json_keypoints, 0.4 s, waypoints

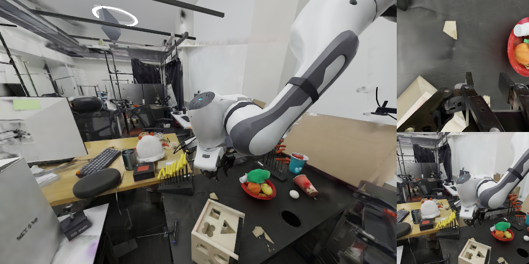R 579 189 219, 8 -40 -91, -36 -87 35, 35. Camera 325 529 564, 71 -61 -35, -65 -76 1
{"arm": {"points": [569.8, 237.2, 328.9, 588.5, 212.7, 209.8, 569.1, 165.4, 229.0]}}

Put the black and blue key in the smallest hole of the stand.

{"arm": {"points": [614.5, 363.5, 294.3, 633.0, 381.9, 174.1, 602.8, 337.1, 174.8]}}
